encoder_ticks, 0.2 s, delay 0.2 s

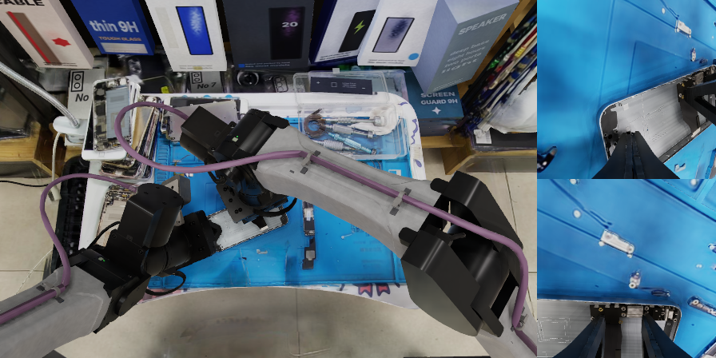R joints 53 138 114 -66 1 26, 279 61 22, 2 -2 -100, 46 -89 2, 24. L joints -30 82 20 8 14 -52, 234 132 17, 39 -49 -78, 18 -79 59, 0. Camera 80 48 717, 33 -1 -94, -1 -100 0
2654,3619,3342,1302,2063,2348,24,1712,2976,2273,2144,2205,1458,0

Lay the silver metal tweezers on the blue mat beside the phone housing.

2656,3567,3368,1243,2076,2360,23,1705,2966,2350,2042,2201,1449,0
